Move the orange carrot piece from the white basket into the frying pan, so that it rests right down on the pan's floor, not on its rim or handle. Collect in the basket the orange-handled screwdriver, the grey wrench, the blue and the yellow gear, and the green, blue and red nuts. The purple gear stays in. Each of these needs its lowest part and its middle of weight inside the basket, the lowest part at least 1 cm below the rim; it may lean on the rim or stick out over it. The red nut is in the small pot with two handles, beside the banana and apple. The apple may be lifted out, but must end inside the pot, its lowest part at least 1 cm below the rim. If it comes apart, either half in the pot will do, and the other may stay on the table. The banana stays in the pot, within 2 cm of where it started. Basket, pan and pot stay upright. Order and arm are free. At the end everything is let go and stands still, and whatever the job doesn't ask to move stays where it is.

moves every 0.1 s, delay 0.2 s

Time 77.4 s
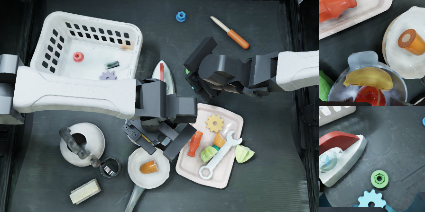C577 R532678307454583531561504579049 L485670275496598480434483427067

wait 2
L496487501500499502500
L493475501500499504500
R502489500500500498490 L500446498500492497500
R503479500499500497490 L509424494500484489500
R489458504500500499490 L497426488500474485500
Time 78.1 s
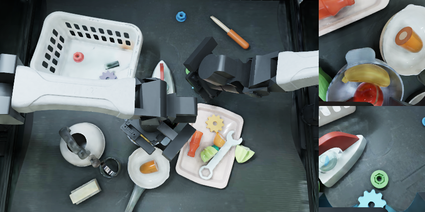C577 R532678308455584531562504579049 L485665275495598480434482427067

R473442509500500503490 L481431483499466483500
R456436513500500505490 L467442481499461483500
R451441516499500504490 L467453480498458482500
R445457517497500501490 L472464482499456480500
R443473517495499498490 L473469484499454478500
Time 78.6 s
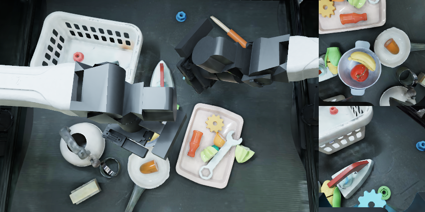C577 R521658310448579532561508579049 L478643270517597482457491410067

R437482514494496499490 L470474486500456478500
R432484513493494502490 L468475488501459477500
R428489514494493505490 L471479491501465479500
R425495516496493507490 L473484494501470481500
R427509519499495507490 L481490497501477485500
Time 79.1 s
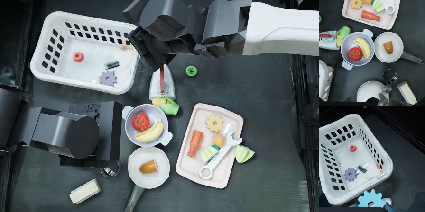C577 R488641318439574530559517579049 L459632260545589499501498400067

R429521521501497506490 L486495498501482489500
R437536524505504504490 L495496501501487492500
R442545528508510503490 L501497503501490494500
R459556525510516500490 L504497504500493496500
R473562523512521499490 L504496504500495496500
